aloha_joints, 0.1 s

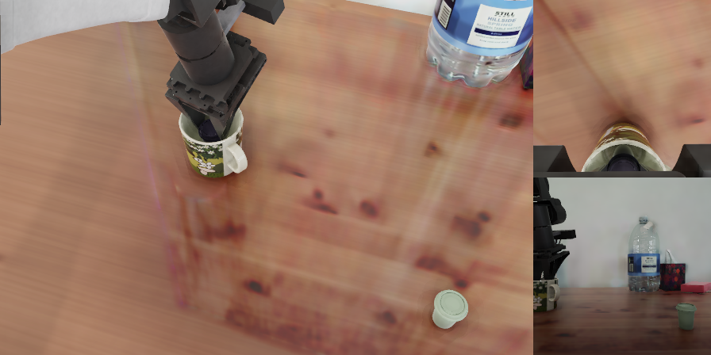R joints -15 116 91 -46 0 0, 407 -109 65, 31 -8 -95, -26 -97 0, 34. Camera -40 -319 621, 57 17 -80, 29 -96 0
[-0.264, 2.032, 1.590, -0.798, -0.004, 0.000, 0.46]

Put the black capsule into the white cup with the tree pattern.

[-0.262, 2.008, 1.588, -0.801, -0.001, 0.000, 0.64]
